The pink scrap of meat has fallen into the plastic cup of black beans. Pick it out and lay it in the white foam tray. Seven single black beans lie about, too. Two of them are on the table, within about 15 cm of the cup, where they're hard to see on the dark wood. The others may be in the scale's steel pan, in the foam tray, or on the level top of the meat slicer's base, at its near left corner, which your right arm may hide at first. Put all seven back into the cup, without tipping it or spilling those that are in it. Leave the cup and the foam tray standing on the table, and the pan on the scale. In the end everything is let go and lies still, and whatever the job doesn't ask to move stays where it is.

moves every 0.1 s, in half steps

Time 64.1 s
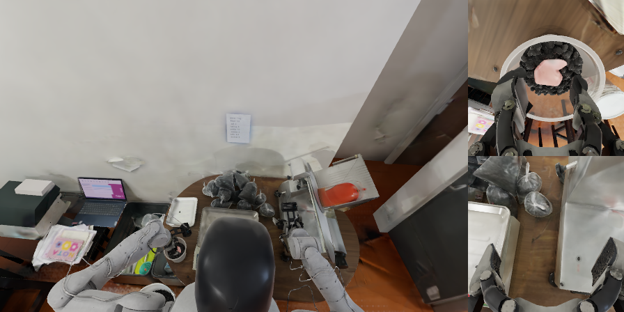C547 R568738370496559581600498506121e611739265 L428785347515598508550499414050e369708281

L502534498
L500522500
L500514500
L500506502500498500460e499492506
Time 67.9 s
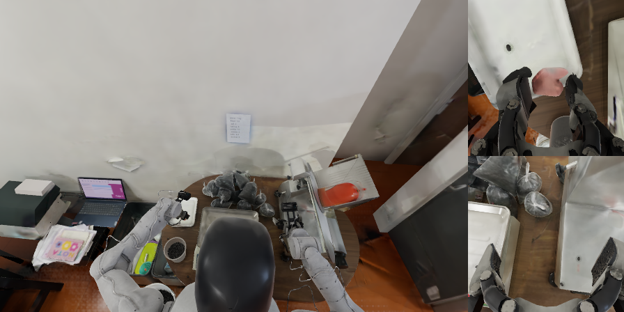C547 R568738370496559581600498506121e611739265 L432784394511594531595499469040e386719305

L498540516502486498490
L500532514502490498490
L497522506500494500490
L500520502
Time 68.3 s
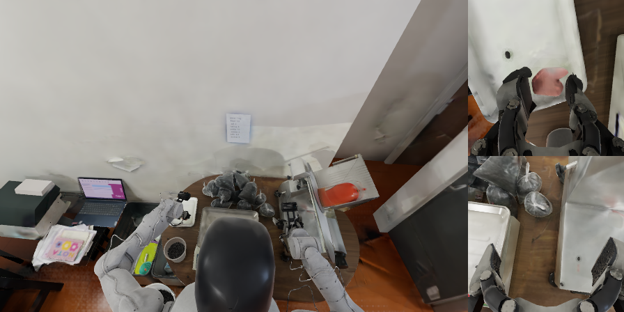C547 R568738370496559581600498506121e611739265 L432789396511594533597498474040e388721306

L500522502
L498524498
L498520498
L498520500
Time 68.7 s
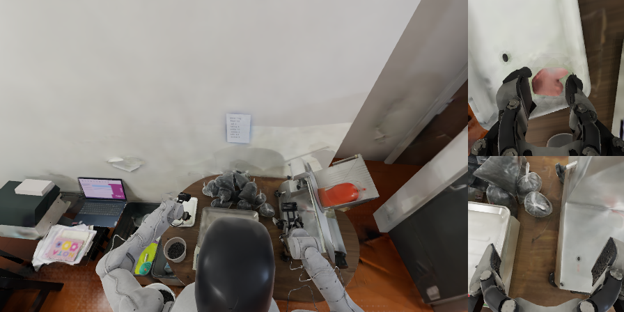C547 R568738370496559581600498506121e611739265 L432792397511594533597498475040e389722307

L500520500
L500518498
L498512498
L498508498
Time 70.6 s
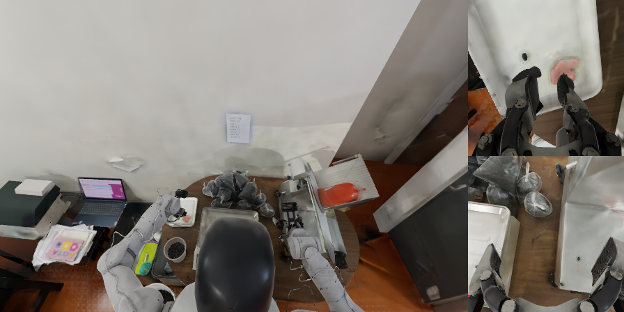C547 R568738370496559581600498506121e611739265 L425788399509596527597499474020e390720310

L474490515494498501500
L485494508
L489500507
L489506505
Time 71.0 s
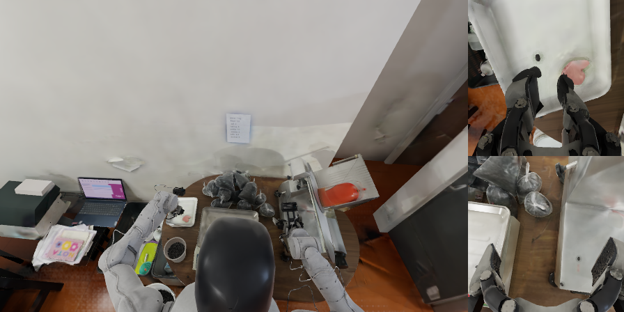C547 R568738370496559581600498506121e611739265 L422787401508596525597498475020e391718312

L487508506498500500500e501486508
L489506505e501484510
L485504508498500502500
L485506506
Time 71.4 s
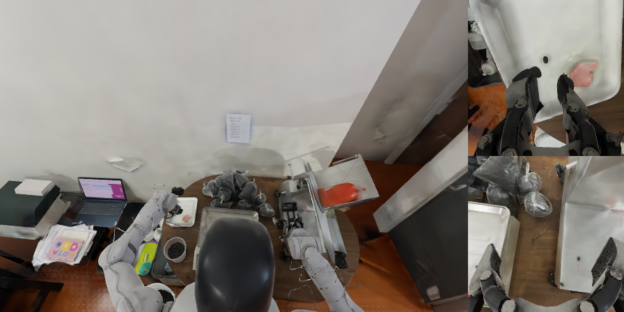C547 R568738370496559581600498506121e611739265 L419789402508597524597498475020e391717313

L492504503
hold
hold
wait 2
L504514516
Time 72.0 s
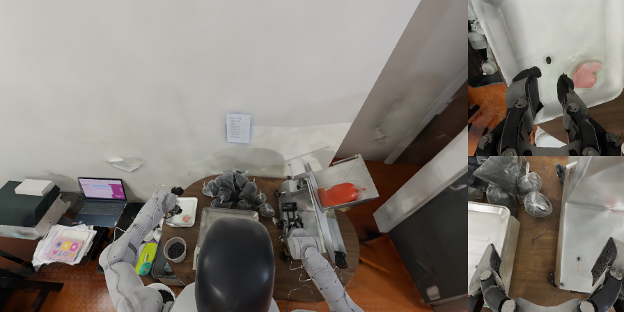C547 R568738370496559581600498506121e611739265 L419789403508597524597498475020e392717313

L509528529
L508520519
L503518510
L499524510
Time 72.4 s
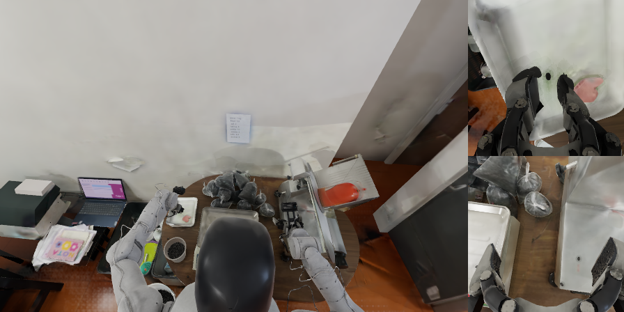C547 R568738370496559581600498506121e611739265 L420794407508597524597498475020e396718316

L501524506
L500514500
L498506500498500500481
L498504498498500500481
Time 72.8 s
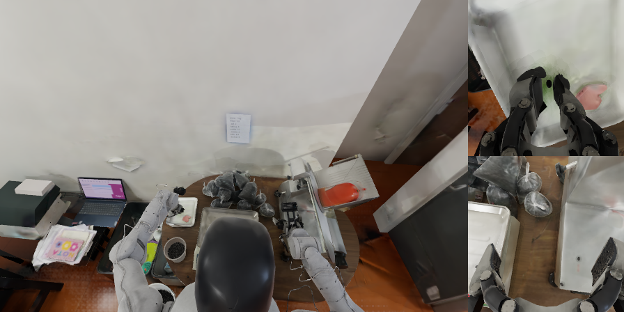C547 R568738370496559581600498506121e611739265 L420796408508597523597498475008e398719317

L500504498498500500491
L500502496
L500502496
hold
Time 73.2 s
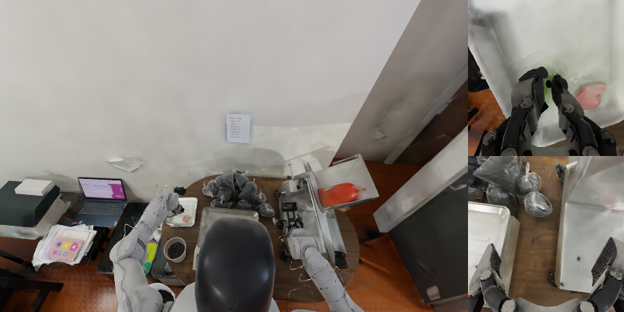C547 R568738370496559581600498506121e611739265 L420796408508597523597498475005e398718318

L498480498
L498456498
L498462504
L501480508
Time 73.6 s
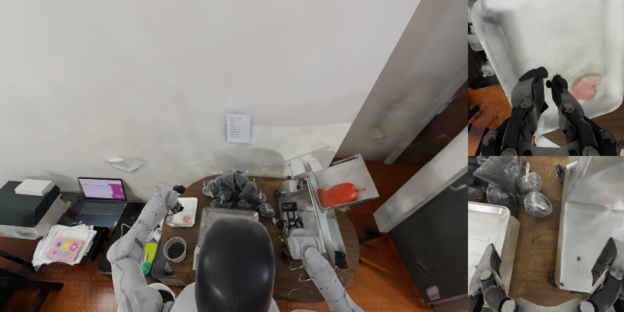C547 R568738370496559581600498506121e611739265 L420791407508597522597498474005e396717317

L500496502
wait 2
L500470498
L502442496500504500496
L504416479500510500496
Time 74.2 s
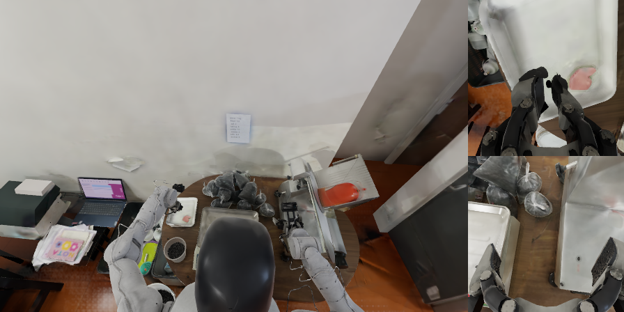C547 R568738370496559581600498506121e611739265 L420784405508597521596498473005e393715316

L508406461498514502496
L508432445498514502496
L513460438500512500496
L510482428498512502496e451470461
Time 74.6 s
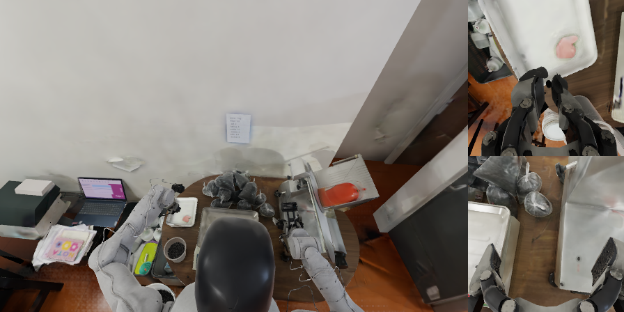C547 R568738370496559581600498506121e611739265 L422772394509598519594498465005e385710310

L507492453498508502496e467468478
L503496455498508502496
L507496441498508502496
L508500427498510502496
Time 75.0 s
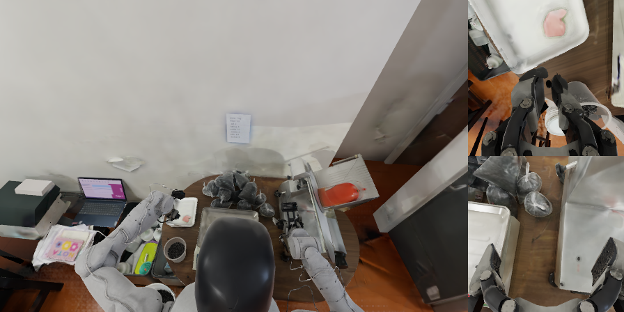C547 R568738370496559581600498506121e611739265 L423771383509598517591499459005e378705304

L508504449498508500496
L506504449498508500496
L509502437498508502496e476472468
L510502424496510502496e474468465
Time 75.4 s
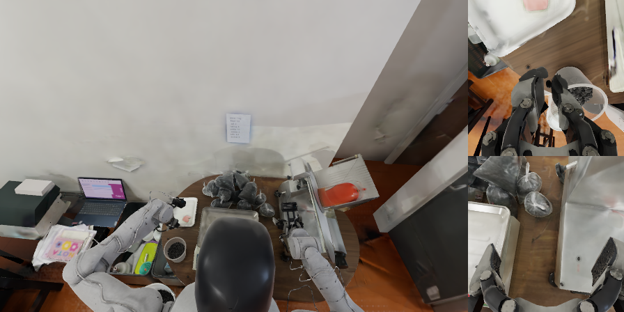C547 R568738370496559581600498506121e611739265 L425771370509598515589498454005e374702297

L507500451498508502496
L507500455500508500496
L509502439498510500496
L509506422496510502496
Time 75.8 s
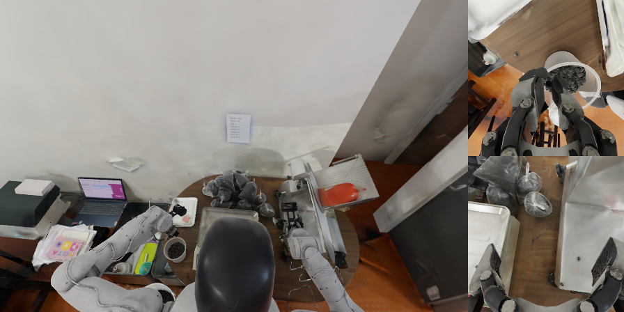C547 R568738370496559581600498506121e611739265 L427771359509599513586499449005e370698292

L508504449498506502496
L506528461498508500496
L506550463496510500496
L503554459494508503496
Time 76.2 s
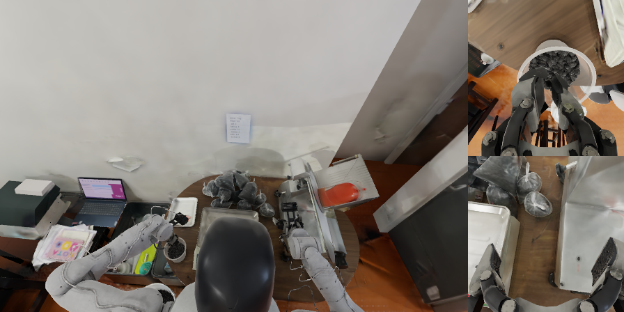C547 R568738370496559581600498506121e611739265 L428777351509599511583498444005e369697288

L503552475
L503558488
L501540492498500500515
L499516494498500500515
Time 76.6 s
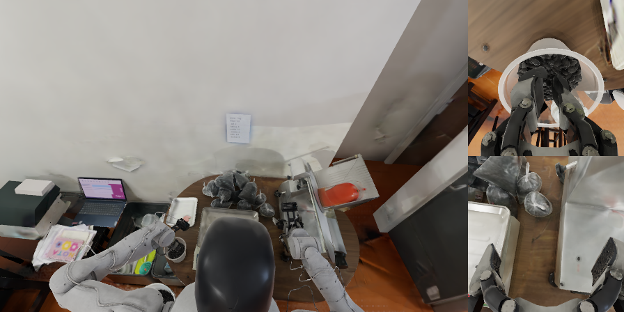C547 R568738370496559581600498506121e611739265 L428785348509599510583498444012e369700289

L500502502500500500511
hold
hold
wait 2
L506474503
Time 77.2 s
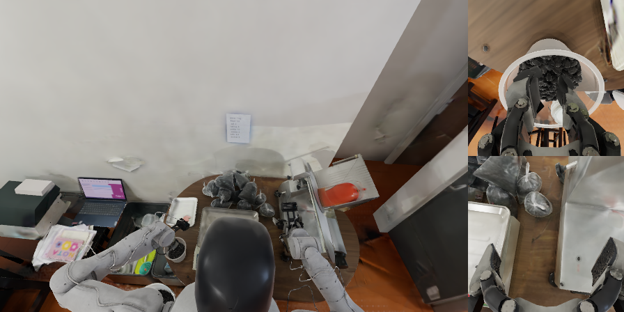C547 R568738370496559581600498506121e611739265 L428785348509599510583498444018e370700289

L513446507
L534424520
L548418529
L566420535
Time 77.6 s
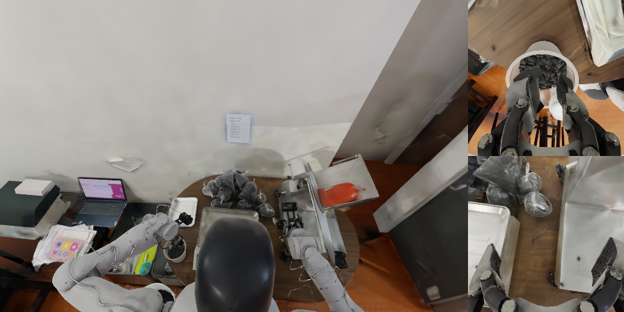C547 R568738370496559581600498506121e611739265 L435772351508599509583498444018e372699294

L571424538
L571434538e536488566
L567440537e535478564
L535464524
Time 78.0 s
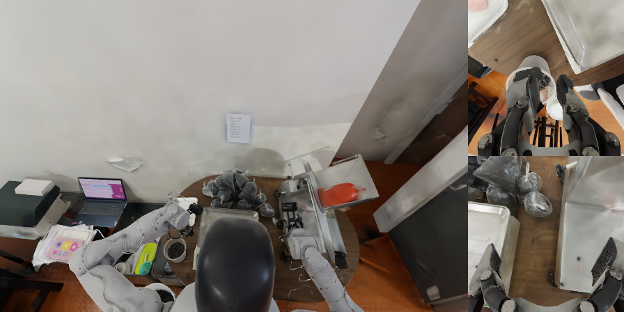C547 R568738370496559581600498506121e611739265 L448760358509599510583498444018e378699305

L513484511
L498498500
L500498498
hold
L508502503e505500506
L534510512497498494500e519502524
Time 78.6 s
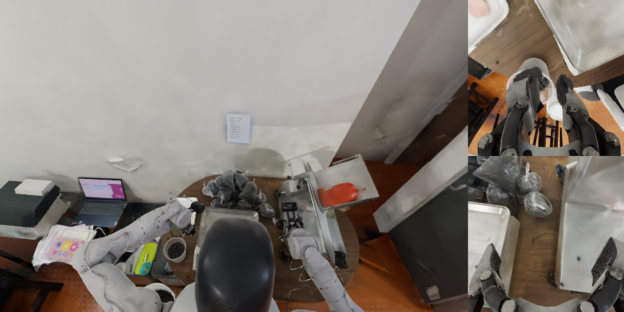C547 R568738370496559581600498506121e611739265 L450759359510599510583497444018e380698309

L567518525493496491500e542504548
L593526536489494491500e564502569
L612530544489492493500e586496581
L616530551494490497500e602486581
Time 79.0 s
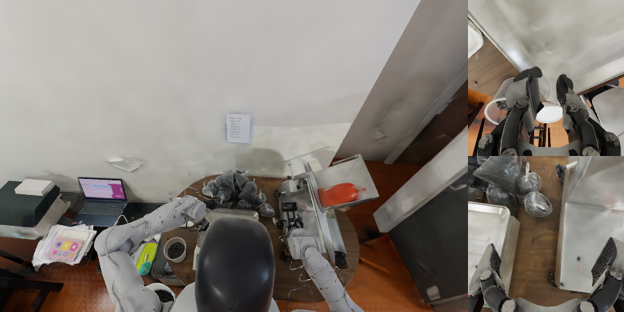C547 R568738370496559581600498506121e611739265 L470765366516599503585488449018e394698321

L615528553498490502500e613478576
L603522555501490508500e618470565
L589516554505488511500e616466551
L571508554512488513500e603466535
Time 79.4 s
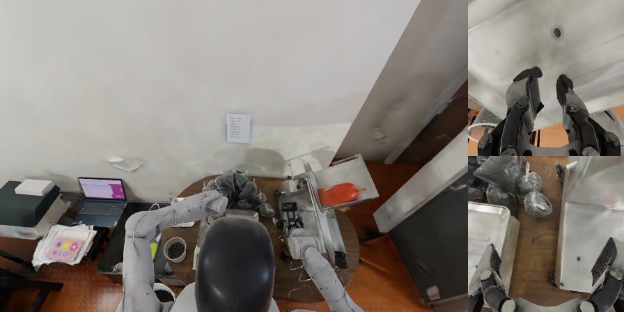C547 R568738370496559581600498506121e611739265 L490769376511599505590493456018e415693333

L551502545511492511500e579472521
L529498529509496507500e548482511
L510498515e519490504
L500498504
